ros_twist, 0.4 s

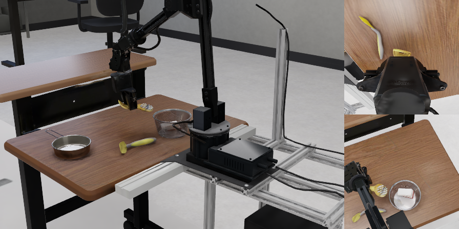R 280 -3 104, -2 -14 -99, 93 -36 3, 24. Camera -619 798 524, 64 -69 -35, -73 -68 0

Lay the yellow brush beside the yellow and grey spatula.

twist: {linear: {x: 0.024, y: 0.072, z: -0.126}, angular: {x: -0.23, y: 0.16, z: 0.71}}
gripper: {position: 0.018}
